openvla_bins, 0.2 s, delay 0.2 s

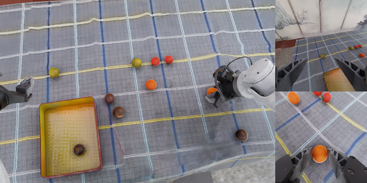R 262 6 961, -34 12 93, 61 -73 31, 42. L -332 -38 740, 11 -50 86, 99 14 -5, 79. Camera 901, 0 -40 -92

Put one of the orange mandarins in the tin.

128 128 128 128 127 128 104 128 128 128 128 128 128 255
